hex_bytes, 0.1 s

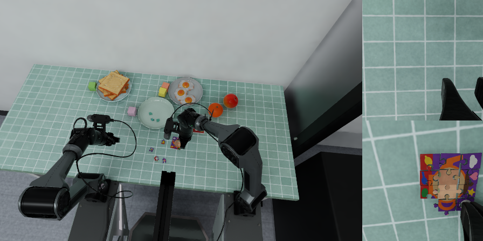R 34 960 405, -1 100 1, 21 -1 98, 0. L -304 898 376, 3 94 33, 99 0 -10, 27. Camera 979, 2 89 46, 100 -2 0

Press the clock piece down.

800800800800800800FFF800800800800800800B7C
